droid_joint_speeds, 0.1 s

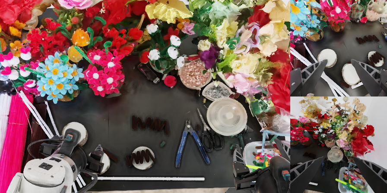R joints -137 -77 88 -109 5 3 -1, 265 -209 185, 83 9 -55, 13 -99 3, 82. L joints 109 -74 -79 -83 -3 26 -10, 312 177 57, 52 -22 -83, -36 -93 2, 68. Camera 100 34 1057, 31 -1 -95, -3 -100 0

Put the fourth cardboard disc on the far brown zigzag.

[0.00, 0.00, 0.00, 0.00, 0.00, 0.00, 0.00, 0.00, -0.24, 0.09, -0.05, 0.17, -0.03, 0.03, -0.12, 0.18]
